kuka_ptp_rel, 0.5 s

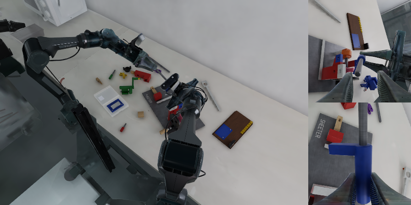R joints 26 89 -59 38 29 -88, 334 -61 206, 44 55 -71, 89 -17 42, 17. L joints -12 79 -60 -62 47 17, 311 68 292, 38 -78 -50, -19 -59 78, 30. Camera -153 -356 907, 44 39 -81, 67 -75 0

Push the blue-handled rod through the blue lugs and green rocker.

R: PTP_REL {A1 -0.21, A2 0.26, A3 -0.36, A4 0.13, A5 0.55, A6 -0.24}
R: GRIP(0.0)
L: GRIP(29.8)
